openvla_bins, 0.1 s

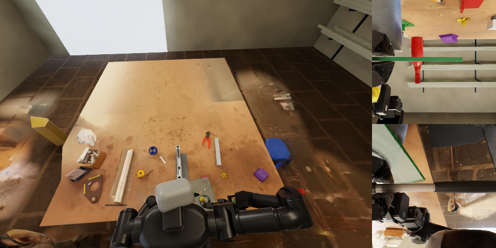R 124 567 985, -83 34 44, -55 -53 -64, 13. L 88 529 1070, 99 -14 8, -2 -61 -79, 5. Camera 1307, -1 -63 -78

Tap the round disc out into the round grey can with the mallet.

128 130 130 128 128 128 0 128 128 128 128 128 128 0
